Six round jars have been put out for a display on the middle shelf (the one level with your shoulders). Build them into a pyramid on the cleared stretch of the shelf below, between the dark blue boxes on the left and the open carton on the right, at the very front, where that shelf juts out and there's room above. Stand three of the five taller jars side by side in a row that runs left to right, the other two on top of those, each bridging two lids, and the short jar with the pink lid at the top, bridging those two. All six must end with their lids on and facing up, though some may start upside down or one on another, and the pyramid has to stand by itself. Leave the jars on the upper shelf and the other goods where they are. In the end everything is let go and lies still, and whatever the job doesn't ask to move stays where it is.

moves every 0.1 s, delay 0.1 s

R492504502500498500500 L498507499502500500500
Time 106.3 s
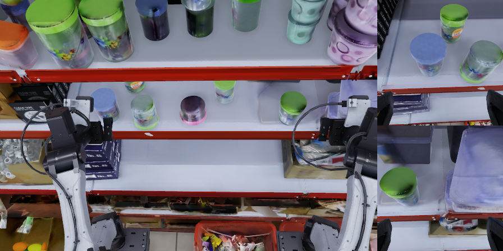C558 R592708381504555583600499496098 L416708386506556583600498494098

R485509504500496500500 L497514498503499500500
R467517509501490500500 L493530496508498500500
R455522512502487499500 L491540495512498500500
R443525514503484499500 L492546496512499499500
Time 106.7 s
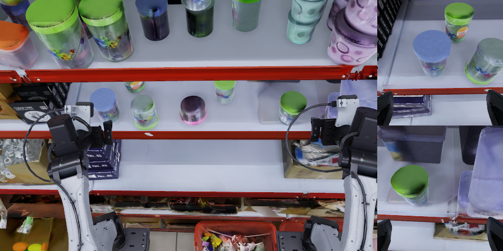C558 R583712384495554584600499506098 L413715386503550586600499497098

R438526516504485500500 L494546501511501499500
R436528517504487501500 L498533511507502499500
R437530518503489502500 L501522517504502498500
R439531518503492502500 L502507518502502498500
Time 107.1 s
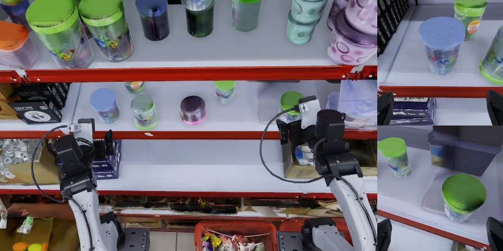C558 R559718391474546585595497530098 L410728387500539592600501499098

R439532519503494502500 L503505514
R442532520501497503500 L503503508
R447528522501499503500 L502498505
R461522525 L502495503
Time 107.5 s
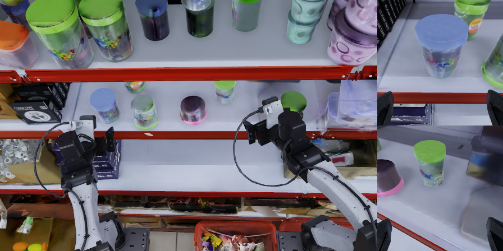C558 R535726398462540583591499542098 L410731391502540591600499498098

R471516526499503501500 L502495502
R483502524501503501500 L502496502
R488487521504503503500 L501495502
R494483514504502503500 L501496502
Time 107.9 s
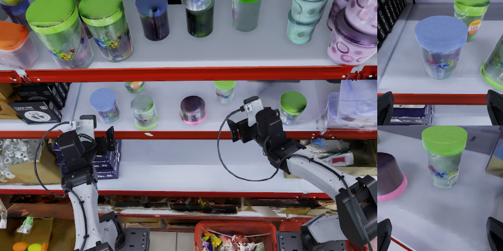C558 R526735405462543582591500542098 L410731392502540592600499498098

R496486509503502502500 L501497501
R498488506503501501500 L500498501
R498488506503501501500 L500498501
R498488505502501501500
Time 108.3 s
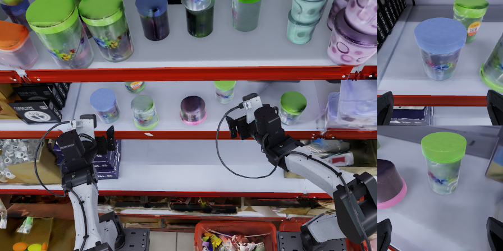C558 R525734407462542583591500542098 L410730392502539592600499498098

R498489505502501502500
R499491504
R500497502
R500498501
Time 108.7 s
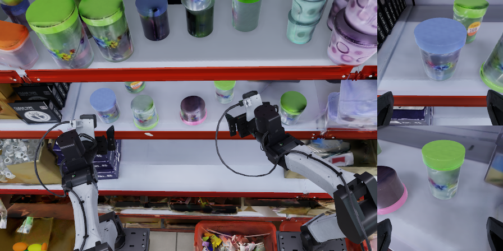C558 R525732408462540584591500541098 L411730392502539592600499498098

hold
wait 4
R498502504 L500499505
R497503508500501499500 L500500510
R493508518499502499500 L499507521
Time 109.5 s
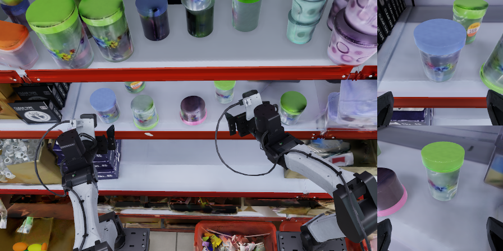C558 R524732409462540584591500541098 L411730393503539592600499497098

R490510526499503499500 L499511530499499500500
R487513533499504499500 L499520537497498500500
R487515536499505500500 L498523541496498500500
R487514538499506500500 L497520541496498500500
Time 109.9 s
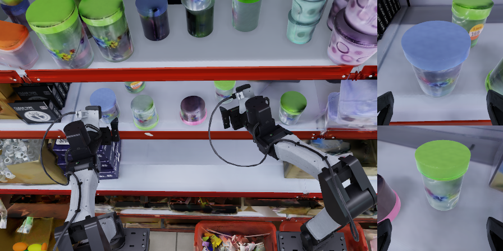C558 R520736418465542584592500538098 L412735404504539592600499496098

R488513538499506500500 L496515539497498500500
R490511536500505500500 L497509533
R492509534500504500500 L497505528
R494508528 L498503519
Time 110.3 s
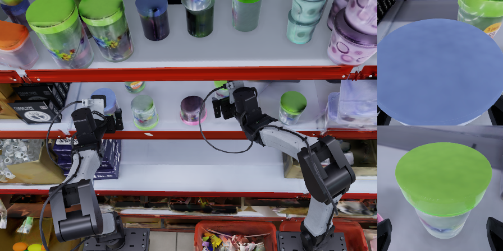C558 R515740430469543585594500534098 L412741417504542591600500496098

R496506523 L498501513
R500505517 L498499507
R502505513 L498499504
R504505507 L499499502
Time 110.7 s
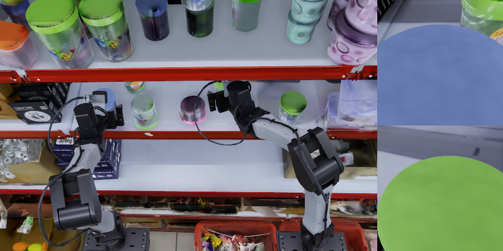C558 R512741437470542586594500533098 L412742421503542591600500497098

R505505504
R506505503
R506505503
R506506503
R505506502
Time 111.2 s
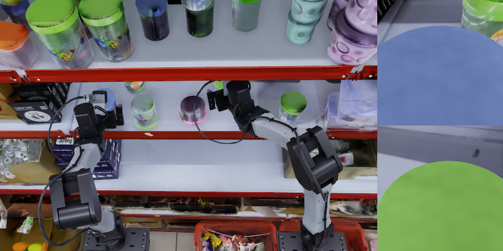C558 R512741438470541586594500533098 L411741421503542591600500497098

R504505501
R502504501
R501502500
hold
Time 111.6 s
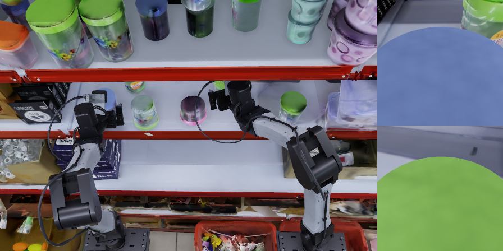C558 R513742439471542586595500532098 L411741421502542591600500498098

hold
hold
R500501499500500500494 L500499500500500500494
R500501499500500500494 L500500500500500500494
R500501499500500500488 L500500500500500500488
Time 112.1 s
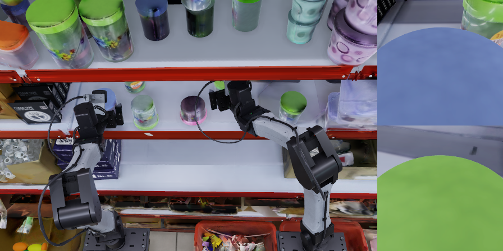C558 R513742439471543586595500532094 L411741422502542591600500498094

R500501499500500500488 L500501499500500500488
R500501499500500500488 L500501499500500500488
R500501500500500500488 L500500499500500500488
R500501500500500500488 L500501499500500500488
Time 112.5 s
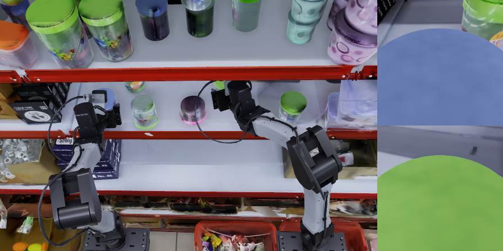C558 R513742439471543586595500532076 L411741422502542591600500498082

R500501499500500500488 L500501499500500500488
R500501499500500500488 L500501499500500500494
R500501500500500500488 L500501499500500500494
R500501499500500500494 L500501499500500500494
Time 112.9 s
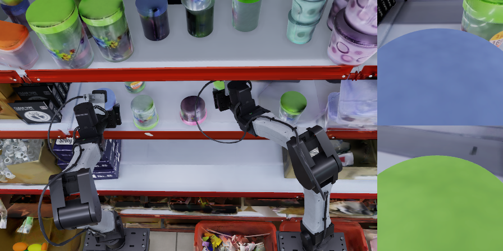C558 R513742439471543586595500532068 L411741422502542591600500498081

R500501499500500500494 L500501499500500500504
R500501499500500500494
R500501499500500500504
hold
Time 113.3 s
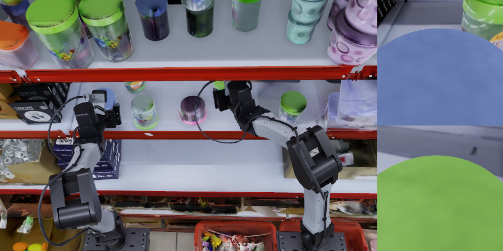C558 R513742439471542586595500532067 L411741422502541591600500498081

R500500500
R500496499
R500492499501500500500 L500501499
R501486498 L500497498
R501480496502500501500 L500494498
R502478491 L499488494
R504476486501501501500 L499480491
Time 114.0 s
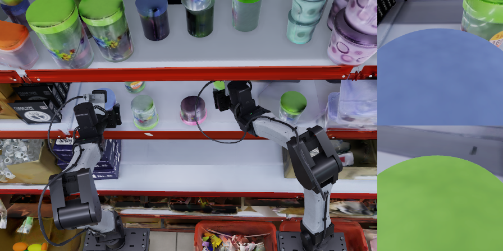C558 R513742439471543586595500532067 L411741421502542591600500498081

R508476476 L498477482
R510475469 L498473476502500501500
R511475463 L498475466502501501500
R510476461503500501500 L498483458500501500500
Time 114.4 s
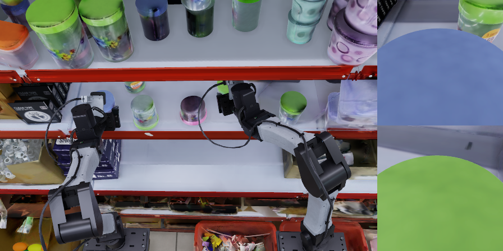C558 R517741432472545585595500531067 L412736415502544590600499498081

R511477460 L500492449
R512478460 L502494445501504501500
R513480460 L508496445501505501500
R513481460502501501500 L515500449501506501500
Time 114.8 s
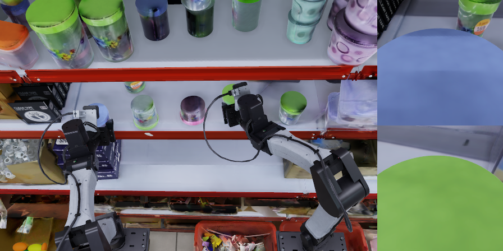C558 R521737419472544585595499532067 L410733397501545589600498500081

R514482458 L533509462499510500500
R515482457 L545517472498513499500
R517483452502502502500 L561527484495518499500
R519484448502502502500 L566534490494519499500
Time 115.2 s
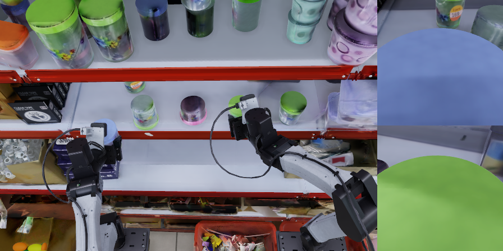C558 R525735404472545585595499532067 L422735385512544589599498488081

R523486448503502502500 L567537493493517500500
R528486451504503502500 L564537495494515501500
R540489461505507502500 L562538495494511502500
R550492470506510503500 L559539495494509503500
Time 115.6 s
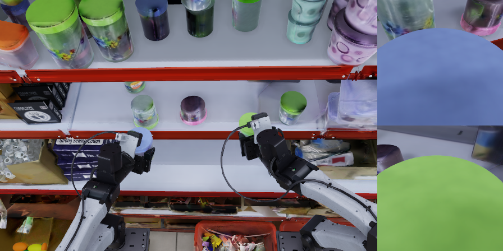C558 R533732386472544585595499532067 L449745381537547580592497460081

R558495482506513503500 L559537496496505503500
R561497489506515502500 L558535499498503503500
R548498494505513501500 L554539501499498502500
R532499495504509499500 L549544503499494502500
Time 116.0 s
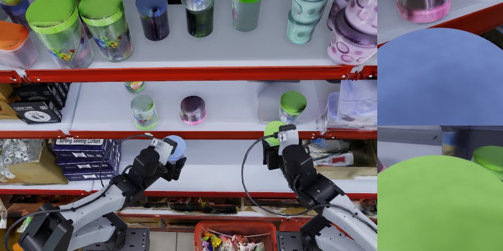C558 R551731379483537591598501518067 L474756380548549572584497446081

R516498497502504498500 L540556504500489503500
R509501498500502498500 L535560507501485503500
R505499499 L532562510504482502500
R504499499 L532562513506480500500
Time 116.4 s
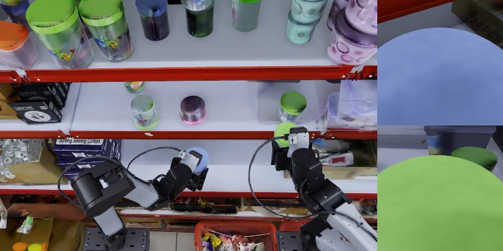C558 R556730379488535593599502512067 L491777378544551574586500449081

R503498498 L528561516507479499500
R502499498 L523560518508479498500
R501498499 L515552520508481497500
L507548521506484498500
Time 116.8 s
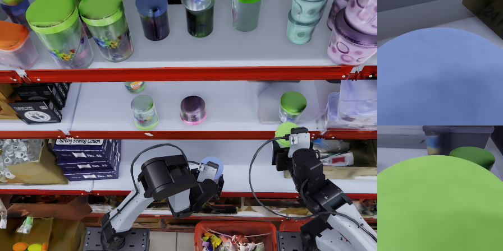C558 R557730378488535593599501512067 L503800381532546583593502463081

L501538518504488499500
L500532515503491499500
L498525512503493499500
L497522510502495499500
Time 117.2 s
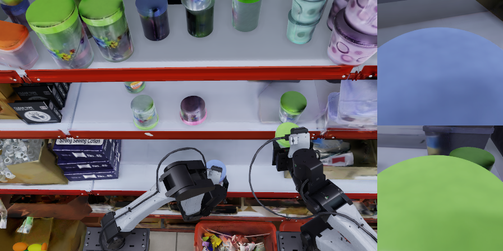C558 R557730378488535593599500512067 L506813385525543587596501471081

L495518508501496500500
L495516508501496501500
L495512508501497501500
L495509508501497501500
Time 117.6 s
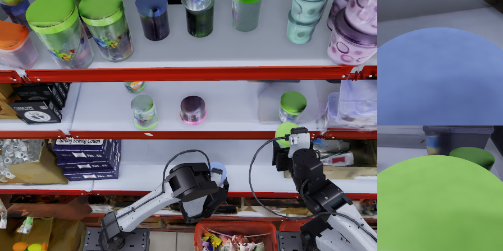C558 R557730378488535593599500512067 L506819386525542587596501472081

L494506508501497501500
L495505507501497501500
L495504506501497501500
L495504506501497501500
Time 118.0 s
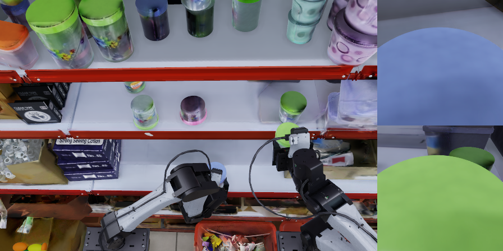C558 R557730378488535593599500512067 L506820386525542587596500473081

L495504506501497501500
L495504506501497501500
L494503505
L496501503
L498500502
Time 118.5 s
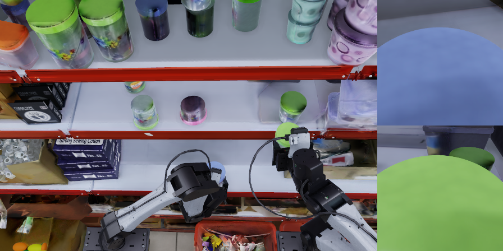C558 R557730378488535593599500512067 L505821388523542588597501475081

hold
hold
hold
hold
L500500500500500500518
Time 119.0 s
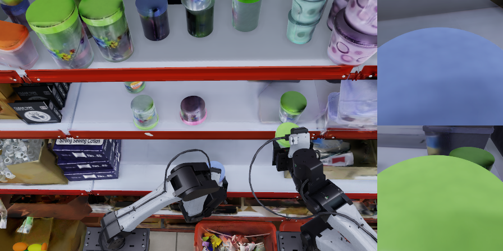C558 R557730378488535593599500512067 L505821388522541588597501475081

L500500500500500500518
L500500500500500500511
hold
hold
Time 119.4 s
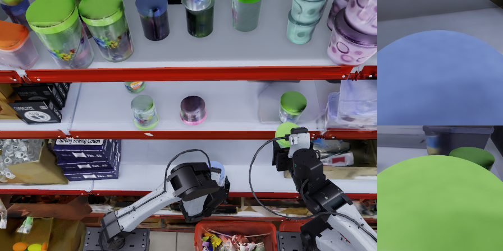C558 R557730378488535593599500512067 L505820388522541589597501476098

hold
L501500499
hold
L503497499
L504494499501500499500
L505491496501500498500
L506488493
L504486486
L503484478
L501477471500504497500
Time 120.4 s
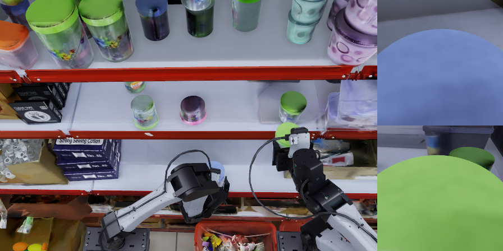C558 R557730378488535593599500512067 L504820386521541589597502477098

L500470469500506496500
L497455476499509498500
L495443483497511502500
L491429493496510504500
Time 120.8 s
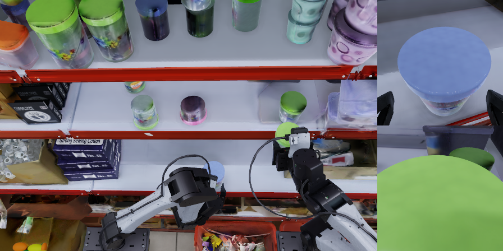C558 R557730378488535593599500512067 L500813378525543587596503471098

L488424498496509507500
L477424500500506502500
L470425498504505496500
L461432494507504494500
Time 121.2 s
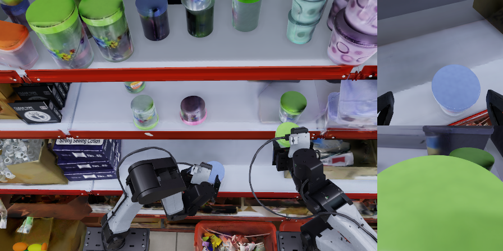C558 R557730378488535593599500512067 L494787378527545585594505467098

L456435493508502492500
L454437493509501493500
L453439493509500493500
L451441494508499496500
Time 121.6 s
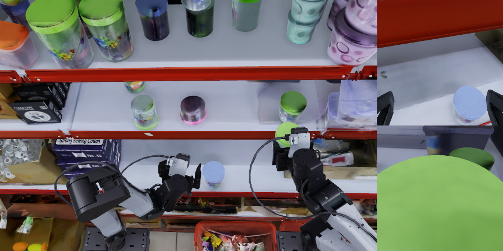C558 R557730378488535593599500512067 L478764378529534590595498470098

L449443495507498498500
L448444496506496499500
L449446496505495500500
L456443501506494500500
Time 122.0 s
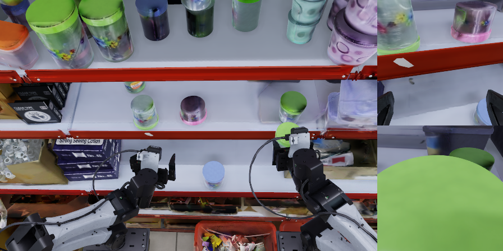C558 R557730378488535593599500512067 L457747377519529594598500481098

L461439506507493499500
L474453513505496500500
L486468518503500501500
L500483517501504502500
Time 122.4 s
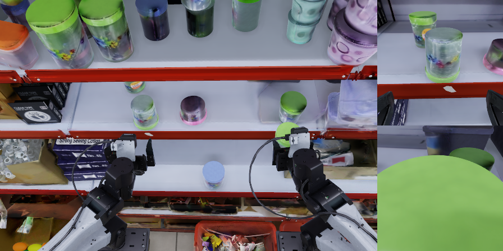C558 R557730378488535593599500512067 L441730381504523597600499496098

L508489515501507501500
L511491508501508501500
L509491503502507500500
L509489500503506499500
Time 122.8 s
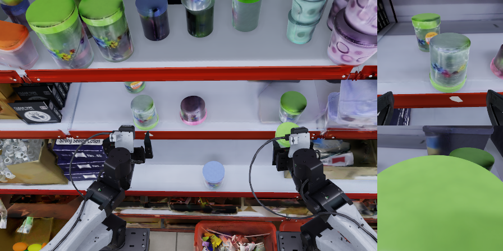C558 R557730378488535593599500512067 L440729386504525597600501496098

L507489499503505499500
L506490499502504499500
L506490499502504499500
L505491499502503500500
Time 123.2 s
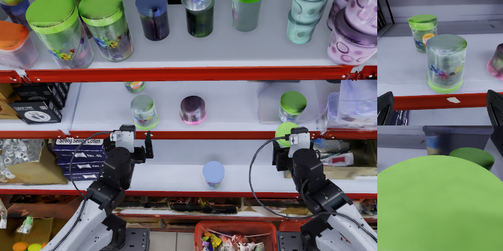C558 R557730378488535593599500512067 L441728386506524597600500494098

L503495499
L502498499
hold
hold
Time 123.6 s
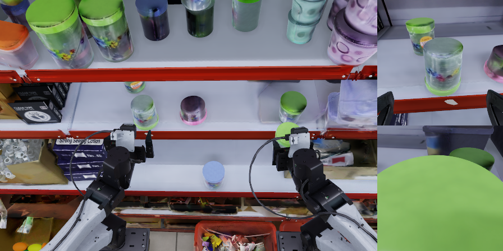C558 R557730378488535593599500512067 L442727386508523597600501492098

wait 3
R492501500499499501500
R484501501498497502500
R464507502495495503500
R448513502492494504500
R435522502490496504500
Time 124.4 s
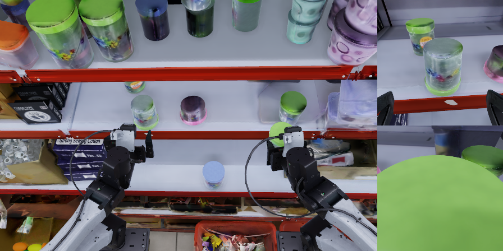C558 R549731379483538591598502518067 L442727386508523597600501492098

R432527501490499504500
R431529501491503503500
R432531501492506502500
R432527501496509502500
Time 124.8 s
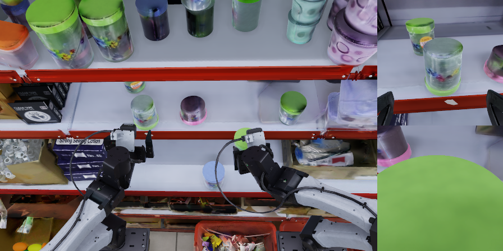C558 R524743379477552583597504524067 L442727386508523597600501492098

R432528501498511501500
R436534501500514500500 L500504500
R440538502502516499500 L500507500498501500500
R450549503504519499500 L501510504500501500500
